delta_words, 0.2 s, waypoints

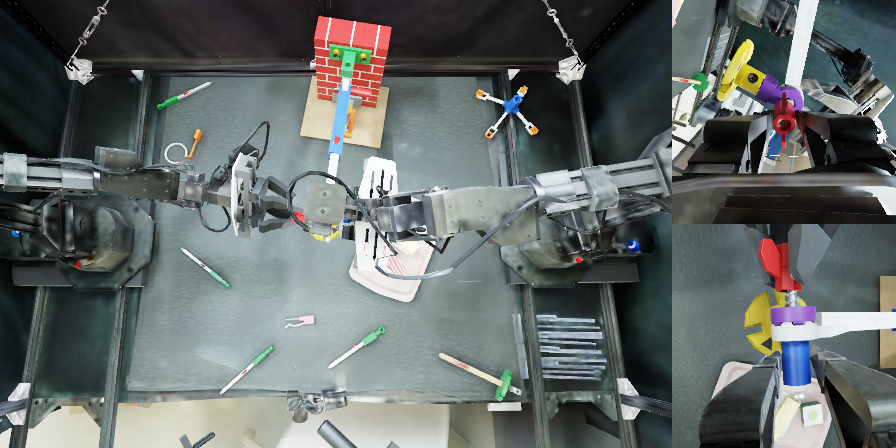R 17 608 159, -48 85 22, 12 -18 98, 18. L -45 614 163, 98 6 -17, 13 -87 47, 17. Camera 877, 1 97 23, 100 -1 0

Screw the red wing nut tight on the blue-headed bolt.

R right 0 close 18 L right 2 away 1 tipaway 18 cw 1 tipright 3 close 17
